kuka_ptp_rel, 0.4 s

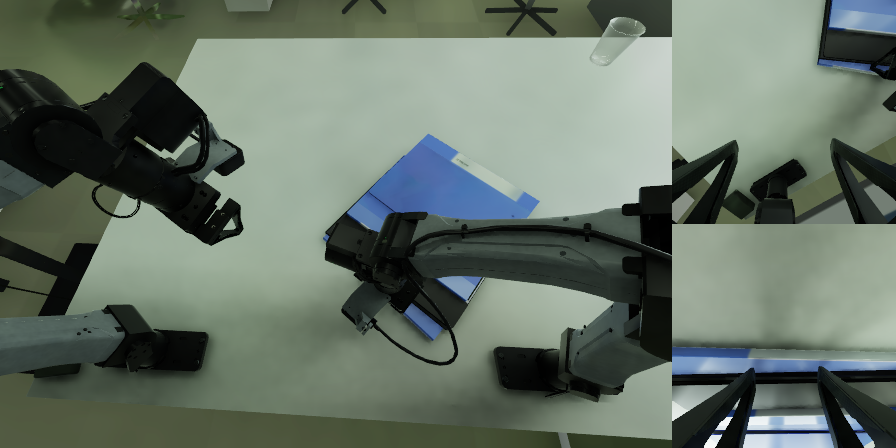R joints 69 109 72 -55 7 -72, 138 -75 34, 11 -8 -99, 63 78 0, 65. L joints -38 73 76 -78 0 -5, 194 223 217, 21 -15 -97, -54 -84 2, 98. Camera -31 5 618, 47 4 -88, 5 -100 -2

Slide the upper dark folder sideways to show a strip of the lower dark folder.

R: PTP_REL {A1 -5.79, A2 -0.15, A3 -0.13, A4 0.33, A5 -1.70, A6 -5.64}
R: GRIP(63.8)
